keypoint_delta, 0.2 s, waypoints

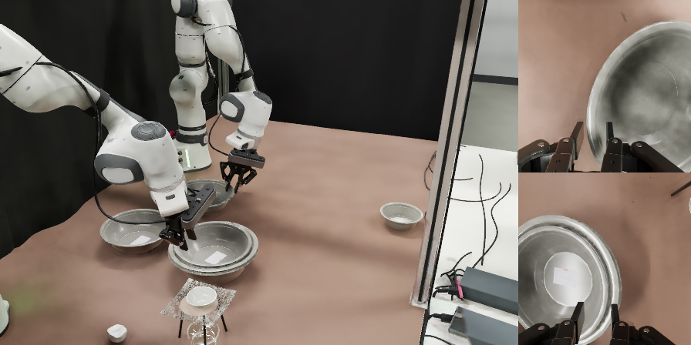R -183 698 1066, 14 96 26, -47 29 -83, 32. L -97 802 1558, -31 95 -4, -94 -32 -13, 28. Camera 860, 0 43 90, 100 0 0

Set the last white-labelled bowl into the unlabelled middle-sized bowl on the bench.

R500500500498501496502499504 L500495502497501497511503499
